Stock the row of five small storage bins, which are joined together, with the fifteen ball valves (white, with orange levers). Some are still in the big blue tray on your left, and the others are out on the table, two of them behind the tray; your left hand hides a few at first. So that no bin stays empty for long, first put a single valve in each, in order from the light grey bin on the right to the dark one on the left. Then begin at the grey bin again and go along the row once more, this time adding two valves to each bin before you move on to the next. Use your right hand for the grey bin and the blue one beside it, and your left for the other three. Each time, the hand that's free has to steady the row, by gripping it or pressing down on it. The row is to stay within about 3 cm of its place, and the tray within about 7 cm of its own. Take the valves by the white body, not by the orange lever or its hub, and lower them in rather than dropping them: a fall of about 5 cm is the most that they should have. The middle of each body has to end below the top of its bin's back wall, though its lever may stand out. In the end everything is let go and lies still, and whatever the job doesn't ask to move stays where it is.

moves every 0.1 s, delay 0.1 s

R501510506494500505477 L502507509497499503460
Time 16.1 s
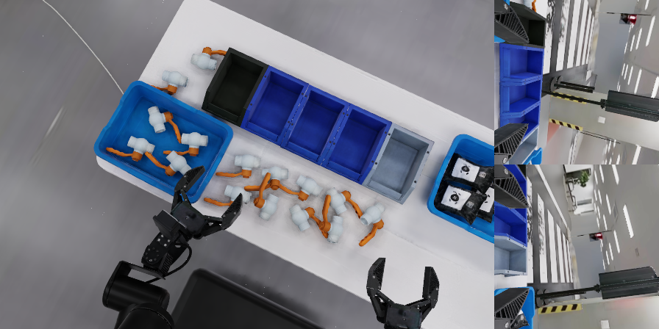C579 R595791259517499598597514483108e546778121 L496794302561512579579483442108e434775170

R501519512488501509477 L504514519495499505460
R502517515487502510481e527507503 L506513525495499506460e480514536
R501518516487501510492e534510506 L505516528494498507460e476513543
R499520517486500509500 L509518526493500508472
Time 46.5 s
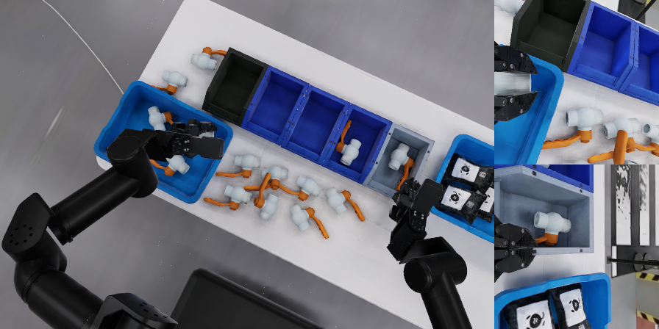C579 R615840305530571564591500458003e613768185 L483835335541586531494537407028e407754252

L549461491498485495490
L552462493498483494490e536532511
L534477494499491496490e525521506
L515489498
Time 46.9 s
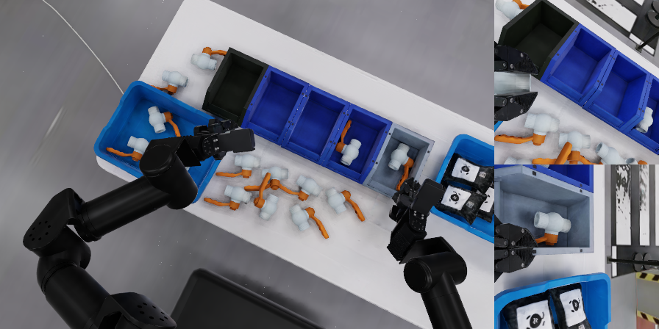C579 R615840305530571564591500458003e613768185 L500822332538585536516533407028e415761256

L498499502
L498500501
L498499501
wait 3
R500501500 L513498507499494498490
L526497512497488496490
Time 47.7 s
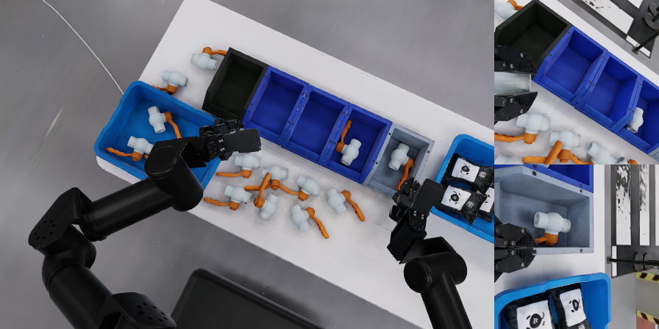C579 R615840305530571564591500458003e613768185 L502820332538585537519533407028e419763257

L537494513497487495490
L535493515498486496490
L536494515499487495490
L535496514498487495490
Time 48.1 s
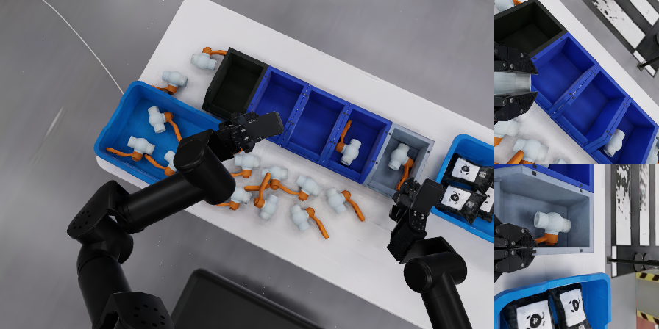C579 R615840305530571564591500458003e613768185 L514819338535584542538528412028e436771261

L534499514498486495490
L535499515498486494490
L534504513498487494490
L533505514498487494490
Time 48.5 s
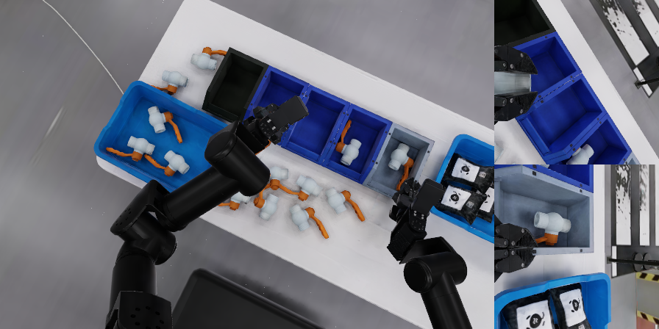C579 R615840305530571564591500458003e613768185 L528819344533582547557522421028e457775262

L533507513498487494490
L533507513498486494490
L533509512498486494490
L534509512498487493490
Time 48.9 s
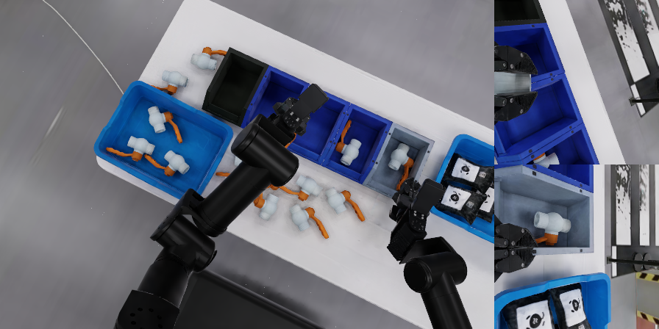C579 R615840305530571564591500458003e613768185 L541822350529581551573516433028e476776259

L533511512498487493490e517484511
L530511513498487493490
L524518512499491496490
L520524508499495498490
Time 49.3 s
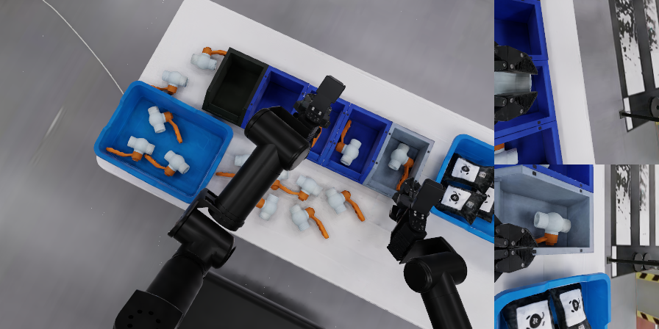C579 R615840305530571564591500458003e613768185 L553826355527579555585508448028e485770261

L512518502
L505515501
L505516502
L503518499e498495506
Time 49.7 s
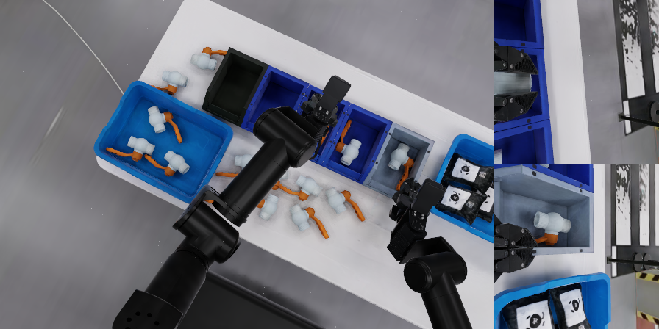C579 R615840305530571564591500458003e613768185 L558834357526579556587506450028e488767264

L502514499e497495506
L498510502
L500509501
L501507500
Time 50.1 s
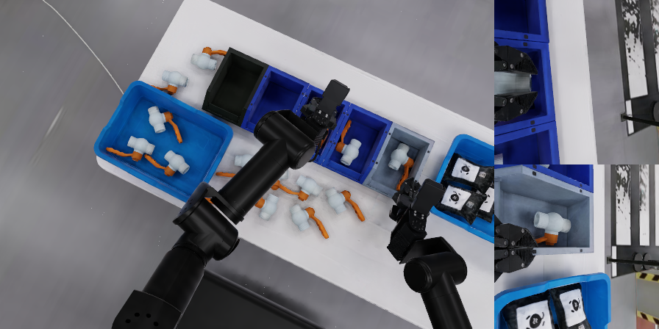C579 R615840305530571564591500458003e613768185 L558840357526579555587506450028e487765265

L502506500
L502507500e498496505
L501507499e497496505
L497505502
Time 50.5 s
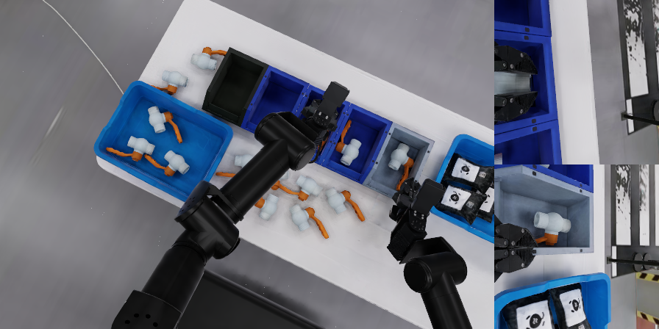C579 R615840305530571564591500458003e613768185 L559843357527579555587505450028e488764266

L500503501500500500514
L501501500500500499510
L502499500500500500508
hold
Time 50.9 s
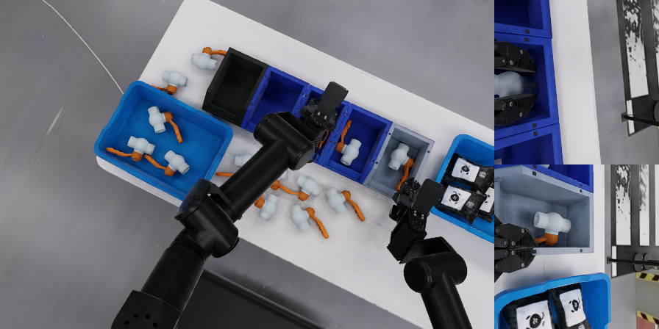C579 R615840305530571564591500458003e613768185 L558844357527579555587506450036e487763267

hold
hold
hold
L500490496
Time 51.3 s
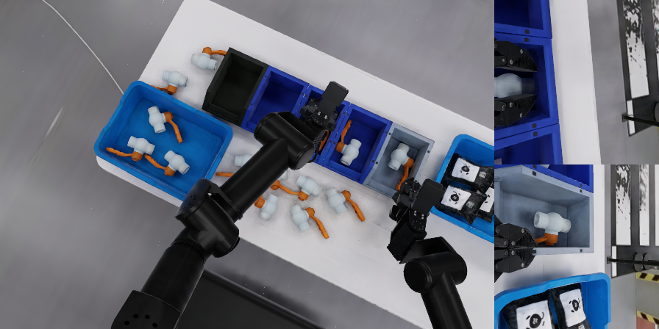C579 R615840305530571564591500458003e613768185 L558844357526579555587506450037e487764267

L499478493
L490469496
L480466499500499499500
L471477504500498499540
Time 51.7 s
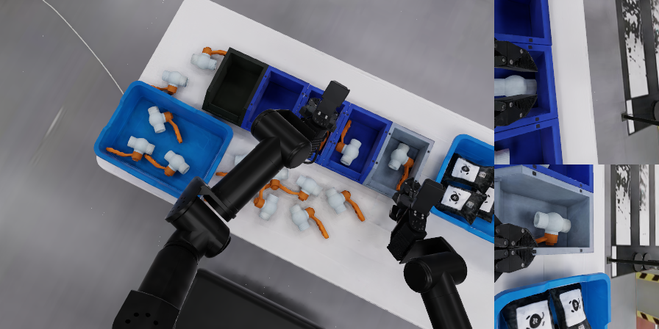C579 R615840305530571564591500458003e613768185 L555835355526580555587506450037e481766267

L469488506499498499540e469504507
L464498506499498500540e468502507
L463499509500498501523
L466501506499498500512
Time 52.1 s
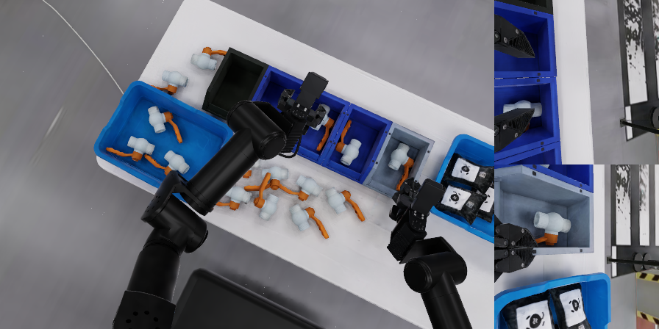C579 R615840305530571564591500458003e613768185 L542830357525580555588505453080e470768268

L465500507499498500505
L464500507
L465500507499498500500
L465501508
